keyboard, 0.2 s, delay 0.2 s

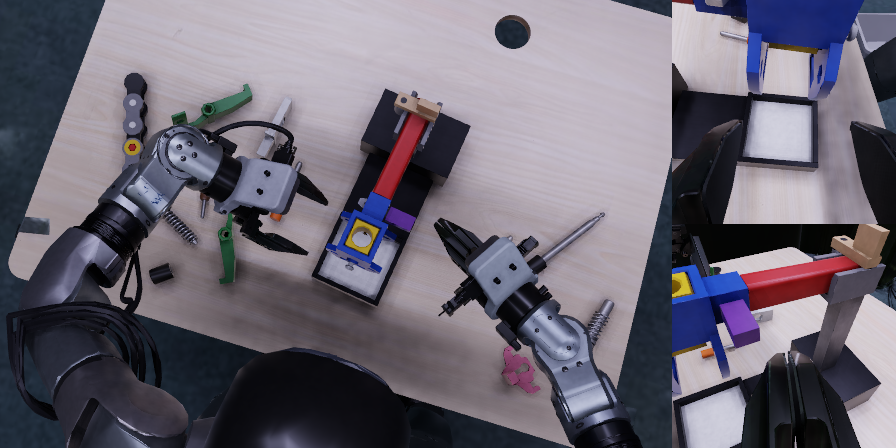R 116 884 145, -62 29 73, 76 -4 65, 0. L -31 924 156, 78 52 -35, -38 -6 -92, 56. Camera 1082, 0 99 17, 100 0 0

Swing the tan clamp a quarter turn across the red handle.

R> f1 L> a6 f10 w9 k1 q8 j3 x30
